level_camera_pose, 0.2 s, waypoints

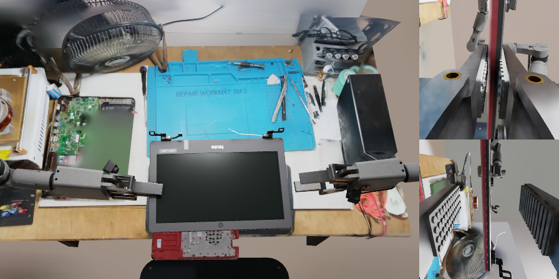R 197 891 266, -100 0 -9, 0 -100 1, 48. L -113 891 248, 100 2 -9, 2 -100 1, 7. Camera 1130, 0 93 38, 100 0 0
R549723317400500491500400501048 L472723312600502491502400501007

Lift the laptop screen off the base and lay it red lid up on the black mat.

R544724316400500492500400500028 L472723312600502492502400500000
